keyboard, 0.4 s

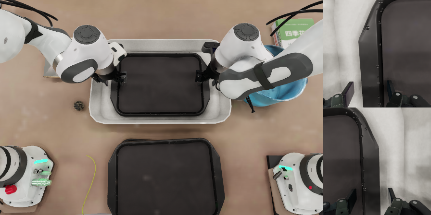R 195 828 355, -10 100 0, 100 10 1, 60. L -210 832 357, 0 100 1, 100 0 -1, 60. Camera 860, 0 96 28, 100 0 0

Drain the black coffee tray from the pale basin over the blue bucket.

R> f1 x5 L> d1 f1 w1 x6
